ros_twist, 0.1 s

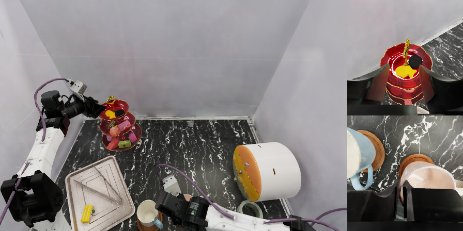R 157 -41 100, 48 24 -84, 49 -87 3, 7. L 550 311 324, 81 -57 -15, -57 -82 1, 57. Camera -52 -33 857, 70 0 -71, 0 -100 0

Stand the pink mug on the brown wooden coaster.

right_twist: {linear: {x: 0.000, y: 0.000, z: 0.000}, angular: {x: 0.00, y: 0.00, z: 0.00}}
right_gripper: {position: 0.000}
left_twist: {linear: {x: 0.000, y: 0.000, z: 0.000}, angular: {x: 0.00, y: 0.00, z: 0.00}}
left_gripper: {position: 0.056}
